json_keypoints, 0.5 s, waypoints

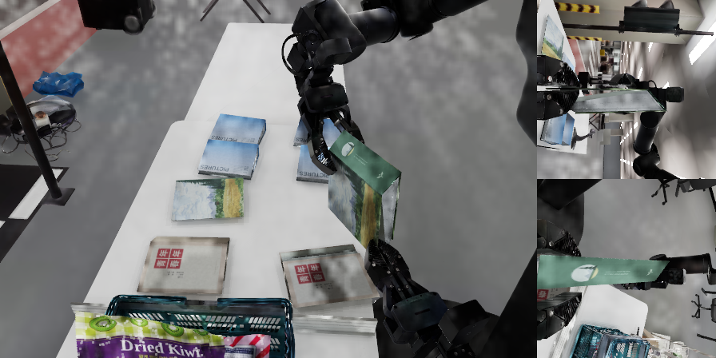R 323 -30 278, -29 74 -60, 93 37 1, 41. L 276 114 210, 37 -91 19, -93 -37 0, 2. Camera 443 616 764, 2 -78 -63, -100 -3 0
{"right": {"points": [357.8, -118.8, 349.5, 294.1, -41.0, 277.3, 351.0, -18.1, 277.7]}, "left": {"points": [231.4, 223.5, 186.8, 265.3, 110.3, 210.1, 285.9, 118.6, 210.1]}}

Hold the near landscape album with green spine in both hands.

{"right": {"points": [356.4, -116.2, 348.0, 302.5, -35.0, 275.4, 338.5, -20.2, 275.6]}, "left": {"points": [231.3, 223.7, 188.3, 260.3, 108.0, 210.0, 292.3, 121.2, 210.0]}}
